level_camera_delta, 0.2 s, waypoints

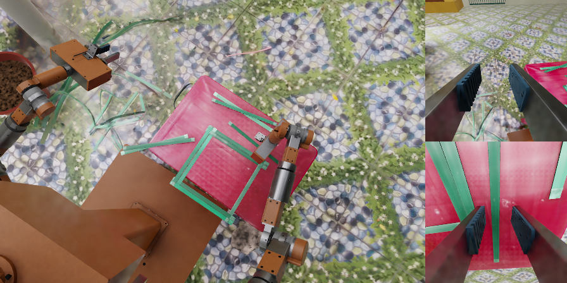R 217 1130 217, 0 100 1, 65 -1 76, 32. L -318 902 490, 55 53 65, 76 1 -65, 35. Camera 1164, 2 98 21, 100 -2 0

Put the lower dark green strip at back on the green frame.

R497502500499499500499 L500500500500500500499
